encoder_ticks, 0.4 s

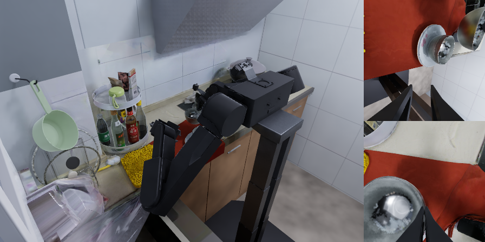R joints -53 32 74 -124 -54 -64 72, 397 -71 169, 43 29 -86, 35 -93 -14, 2. L joints 5 -48 -12 134 97 52 -69, 274 187 167, 13 -69 -71, 10 -70 71, 25. Camera -441 762 890, 63 -53 -56, -64 -76 0
1447,2409,2893,640,1439,1321,2863,2,2104,1498,1917,3570,3156,2638,1263,25

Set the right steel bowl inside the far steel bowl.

1455,2398,3005,543,1500,1203,2866,0,2104,1498,1917,3570,3156,2638,1263,26
